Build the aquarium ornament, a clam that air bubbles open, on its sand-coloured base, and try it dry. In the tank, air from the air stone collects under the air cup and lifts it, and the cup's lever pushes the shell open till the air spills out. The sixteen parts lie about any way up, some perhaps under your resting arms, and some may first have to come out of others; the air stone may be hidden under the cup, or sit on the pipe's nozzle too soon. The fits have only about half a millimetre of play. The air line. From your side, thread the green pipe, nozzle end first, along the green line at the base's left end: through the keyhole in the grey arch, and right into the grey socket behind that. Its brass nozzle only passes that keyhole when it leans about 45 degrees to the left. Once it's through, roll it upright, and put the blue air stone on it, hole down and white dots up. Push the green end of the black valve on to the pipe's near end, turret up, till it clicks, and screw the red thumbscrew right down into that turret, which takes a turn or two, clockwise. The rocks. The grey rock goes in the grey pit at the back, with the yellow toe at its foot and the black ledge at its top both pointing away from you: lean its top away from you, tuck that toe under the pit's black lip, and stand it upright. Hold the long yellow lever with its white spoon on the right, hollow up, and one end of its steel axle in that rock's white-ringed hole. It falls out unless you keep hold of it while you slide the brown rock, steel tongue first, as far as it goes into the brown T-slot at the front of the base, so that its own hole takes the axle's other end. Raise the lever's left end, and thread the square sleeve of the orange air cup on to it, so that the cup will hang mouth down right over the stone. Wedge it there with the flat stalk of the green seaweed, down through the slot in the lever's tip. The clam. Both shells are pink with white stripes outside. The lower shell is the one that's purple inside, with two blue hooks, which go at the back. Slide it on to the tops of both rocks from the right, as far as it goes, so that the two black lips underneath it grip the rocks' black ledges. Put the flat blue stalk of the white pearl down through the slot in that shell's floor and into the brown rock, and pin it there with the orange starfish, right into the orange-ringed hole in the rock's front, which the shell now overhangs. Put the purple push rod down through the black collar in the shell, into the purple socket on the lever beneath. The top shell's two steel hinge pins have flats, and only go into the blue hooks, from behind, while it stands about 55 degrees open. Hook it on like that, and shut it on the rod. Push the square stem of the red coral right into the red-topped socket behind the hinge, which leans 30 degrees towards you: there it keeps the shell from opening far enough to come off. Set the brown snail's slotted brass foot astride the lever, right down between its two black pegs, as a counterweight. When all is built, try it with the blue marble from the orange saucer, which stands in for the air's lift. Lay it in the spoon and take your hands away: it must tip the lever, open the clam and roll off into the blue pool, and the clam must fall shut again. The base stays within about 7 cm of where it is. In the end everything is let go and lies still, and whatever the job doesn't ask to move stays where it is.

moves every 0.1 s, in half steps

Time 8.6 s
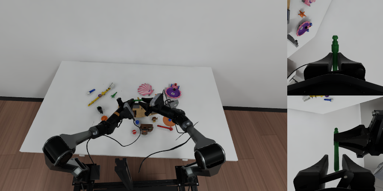C555 R500689375416517551447487417025 L490696382555515582454424545009

L501482504505500497500
L501488502
L500492502
L500494502
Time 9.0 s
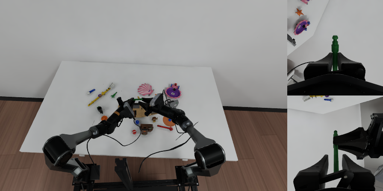C555 R500689375416517551446487417025 L490695382555514582453423544009

hold
hold
hold
hold
